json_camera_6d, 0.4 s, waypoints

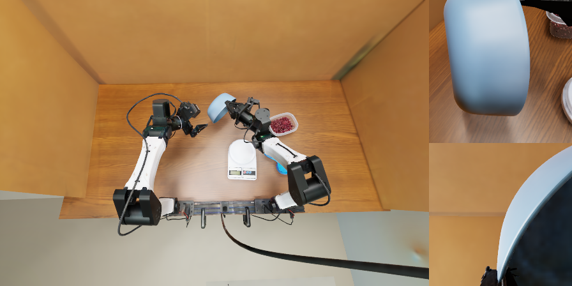R 59 -180 746, -73 -63 26, 2 36 93, 4. L -66 -114 733, 76 -29 58, 51 82 -26, 95. Camera 898, -1 -33 -95
{"right": {"position": [0.059, -0.180, 0.746], "rotation": [0.684, -0.686, 0.248, 0.024, 0.361, 0.932], "gripper": 0.004}, "left": {"position": [-0.066, -0.114, 0.733], "rotation": [0.404, -0.496, -0.769, 0.513, 0.818, -0.259], "gripper": 0.095}}

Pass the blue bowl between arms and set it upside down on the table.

{"right": {"position": [0.059, -0.178, 0.747], "rotation": [0.684, -0.685, 0.251, 0.023, 0.365, 0.931], "gripper": 0.000}, "left": {"position": [-0.042, -0.134, 0.757], "rotation": [0.410, -0.496, -0.765, 0.513, 0.819, -0.256], "gripper": 0.095}}
